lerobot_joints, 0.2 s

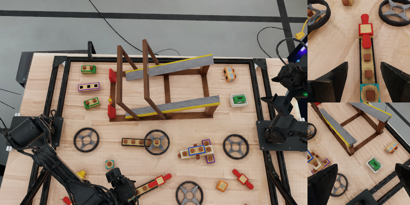R joints -35 39 72 -85 -1 -1, 77 -350 303, 34 50 -80, 83 -56 0, 80. L joints -45 117 75 -31 -41 -63, -217 87 67, 31 -61 -72, -91 -42 -3, 46. Camera -289 24 1029, 40 0 -92, 2 -100 1
{"right_j1.pos": -35.0, "right_j2.pos": 39.2, "right_j3.pos": 72.3, "right_j4.pos": -85.5, "right_j5.pos": -0.8, "right_j6.pos": -1.3, "right_grip.pos": 100, "left_j1.pos": -45.2, "left_j2.pos": 117.0, "left_j3.pos": 74.9, "left_j4.pos": -31.0, "left_j5.pos": -40.9, "left_j6.pos": -63.1, "left_grip.pos": 58}

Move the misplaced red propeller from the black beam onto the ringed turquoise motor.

{"right_j1.pos": -35.0, "right_j2.pos": 39.2, "right_j3.pos": 72.3, "right_j4.pos": -85.5, "right_j5.pos": -0.8, "right_j6.pos": -1.3, "right_grip.pos": 100, "left_j1.pos": -45.3, "left_j2.pos": 118.4, "left_j3.pos": 76.0, "left_j4.pos": -30.9, "left_j5.pos": -41.4, "left_j6.pos": -64.0, "left_grip.pos": 57}
